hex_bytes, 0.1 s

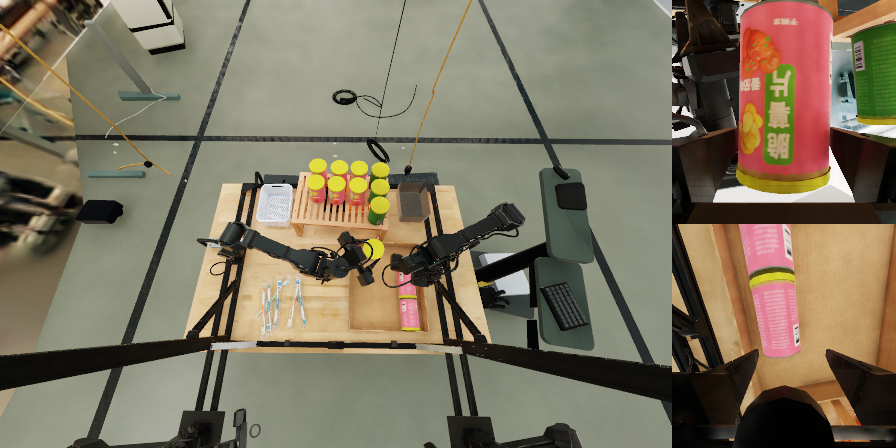R 278 906 194, -12 99 -9, -98 -11 15, 79. L 115 754 234, 85 25 47, -45 -13 88, 69. Camera 1014, -1 91 41, 100 1 0

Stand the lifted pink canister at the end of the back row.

8117F980A81E7DD7DB00280080A7F37E88127DD441
